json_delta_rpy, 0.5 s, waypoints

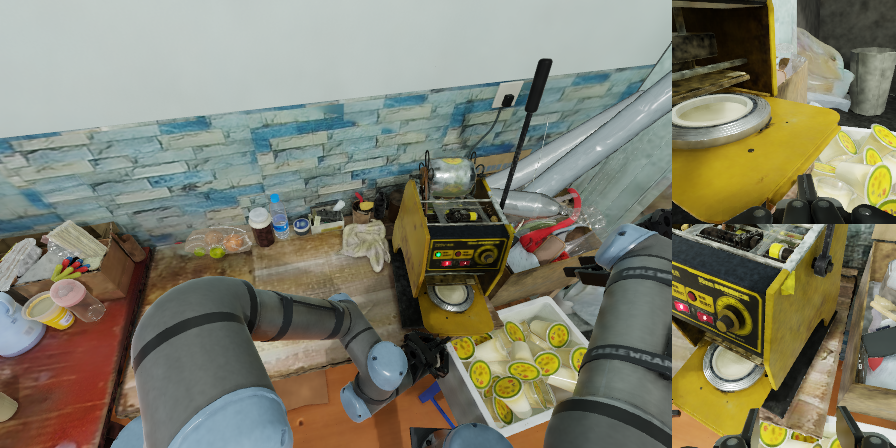R 335 -557 422, 51 37 -78, 53 -85 -6, 55. L 266 -325 170, 55 -79 -26, -82 -57 0, 0. Camera -67 -60 988, 67 4 -74, 4 -100 -2

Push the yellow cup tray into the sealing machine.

{"right": {"position": {"x": 118.3, "y": 18.2, "z": 160.2}, "rotation": {"roll": 6.7, "pitch": -5.3, "yaw": 2.5}, "grip": 0.62}, "left": {"position": {"x": 96.4, "y": 4.3, "z": -1.3}, "rotation": {"roll": -0.1, "pitch": -0.1, "yaw": 9.9}}}
